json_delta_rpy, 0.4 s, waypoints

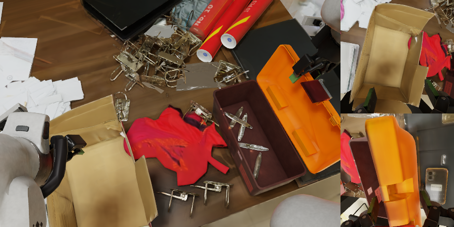R 440 -558 265, 0 35 -94, -1 -94 -35, 77. L 360 137 381, 29 -14 -95, 35 -90 24, 88. Camera 73 -13 1049, 44 -15 -89, -33 -94 0

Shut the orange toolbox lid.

{"right": {"position": {"x": -1.5, "y": 53.8, "z": 9.3}, "rotation": {"roll": -17.7, "pitch": 0.3, "yaw": 0.2}, "grip": 0.87}, "left": {"position": {"x": 0.1, "y": -0.2, "z": 0.1}, "rotation": {"roll": -0.1, "pitch": 0.0, "yaw": 0.1}}}
